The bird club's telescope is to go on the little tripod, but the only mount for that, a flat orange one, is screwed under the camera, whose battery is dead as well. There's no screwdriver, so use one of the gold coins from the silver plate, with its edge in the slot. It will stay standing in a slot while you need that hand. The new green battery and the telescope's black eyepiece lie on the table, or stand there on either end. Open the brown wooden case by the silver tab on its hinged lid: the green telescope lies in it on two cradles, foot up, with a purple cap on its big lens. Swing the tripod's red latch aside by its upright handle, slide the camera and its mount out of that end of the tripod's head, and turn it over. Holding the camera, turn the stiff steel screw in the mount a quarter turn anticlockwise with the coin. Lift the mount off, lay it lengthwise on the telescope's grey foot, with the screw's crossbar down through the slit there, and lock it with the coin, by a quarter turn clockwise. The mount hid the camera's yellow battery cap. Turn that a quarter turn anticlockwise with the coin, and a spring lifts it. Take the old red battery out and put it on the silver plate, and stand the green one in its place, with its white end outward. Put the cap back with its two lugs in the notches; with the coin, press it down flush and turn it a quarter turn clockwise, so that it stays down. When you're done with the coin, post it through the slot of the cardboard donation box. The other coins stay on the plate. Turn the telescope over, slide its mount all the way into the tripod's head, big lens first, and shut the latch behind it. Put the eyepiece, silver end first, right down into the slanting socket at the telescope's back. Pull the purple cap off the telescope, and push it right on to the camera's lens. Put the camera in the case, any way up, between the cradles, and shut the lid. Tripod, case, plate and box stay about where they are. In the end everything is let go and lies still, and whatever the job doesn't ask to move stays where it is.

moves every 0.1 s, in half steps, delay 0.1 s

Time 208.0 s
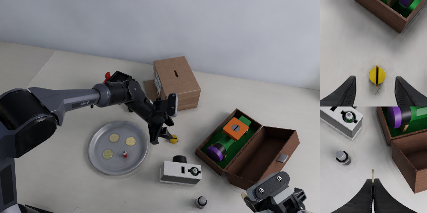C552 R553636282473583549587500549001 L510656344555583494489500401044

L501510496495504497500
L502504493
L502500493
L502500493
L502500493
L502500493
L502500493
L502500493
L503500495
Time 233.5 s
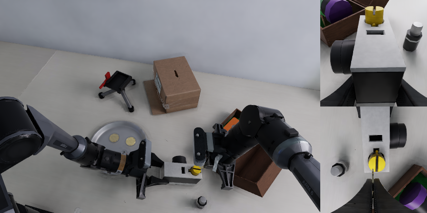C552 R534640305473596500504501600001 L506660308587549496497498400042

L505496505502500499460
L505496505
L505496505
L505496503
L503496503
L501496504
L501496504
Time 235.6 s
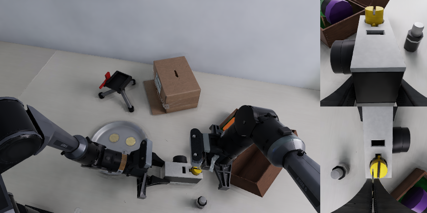C552 R532641305473596498503502600001 L506660309587549496496499400042

R492510510502506501500
R496510507
R495512503
R496512501
R496512501
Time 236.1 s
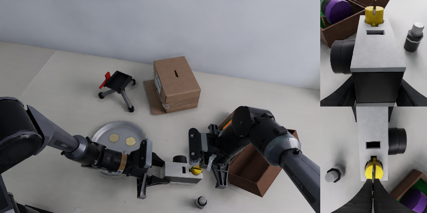C552 R532643306473596500504501600001 L506660309587549496496499400042

R496508501
R496506501
R496504501
R496504501
R496504499
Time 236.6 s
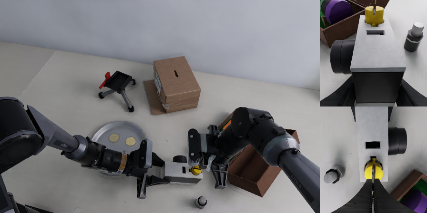C552 R532644306473596500504501600001 L506660309587549496496499400042

R498502499
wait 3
R496504501
R497504503
R497506503
R497508503
R497510503
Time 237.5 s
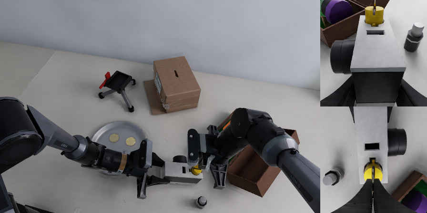C552 R531644306473596500505501600001 L506660309587549496496499400042

R496512501
R496512501
R496512501
R496514501
R496518501
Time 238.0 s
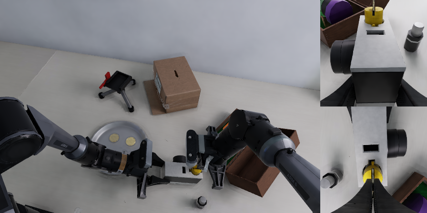C552 R530646307472596501505501600001 L506660309587549496496499400042

R494520500
R494520500
R494522500
R496522499
R496524499
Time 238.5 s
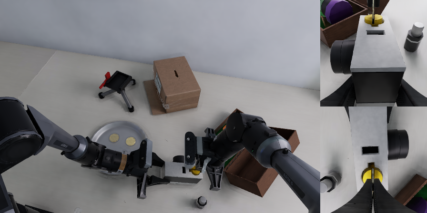C552 R530649307473596501506501600001 L506660309587549496496499400042

R496524499
R494524502
R494524502
R500500500
hold
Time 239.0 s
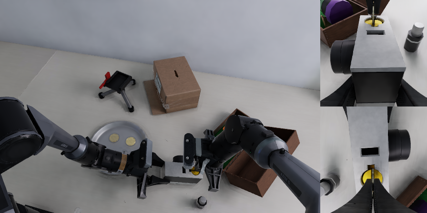C552 R529650307472596501506501600001 L506660309587549496497498400042

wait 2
R501502502500504500500
R501502502498508501500
R500502500496520501500
R500502500494530502500
R500502500492540500500
R500502500492544500500
R501500502492548500500
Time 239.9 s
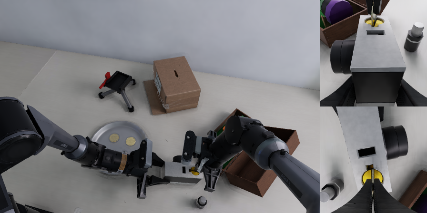C552 R529650306472596501526506596001 L506660309587549496496499400042

R501502504494548500500
R501502504494548500500
R502502506492554502500
R501502504490558503500
R501502504492554502500
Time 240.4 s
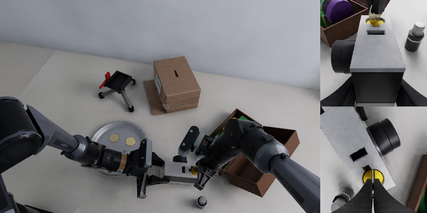C552 R528650306474596504552511585001 L506660309587549497497499400042

R501502502492550502500
R501502504492548500500
R501502504492548500500
R501502504494548500500
R501502504494548500500
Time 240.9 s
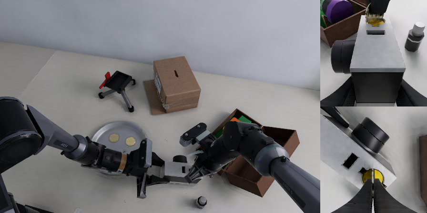C552 R527650306475597506578517560001 L506660309587549497497499400042

R501502504494548500500
R501502504494548500500
R503502505494548500500
R503502505493548498500
R503502505493548498500
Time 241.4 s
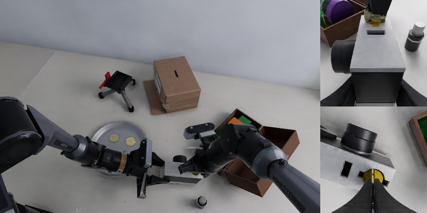C552 R526650306477597507593520530001 L506660309587549497497499400042

R503502505494548500500
R503502505494546500500
R503502505494544500500
R503502505493542498500
R503502505495534497500
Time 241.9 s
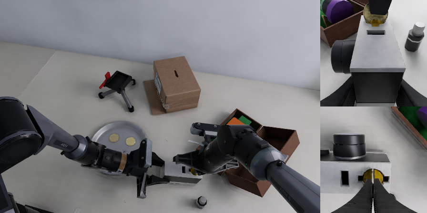C552 R526650307480598508598521496001 L506660309587549497497499400042

R503502505498524499500
R503502505499512498500
R503502505
R503502505
R503502505
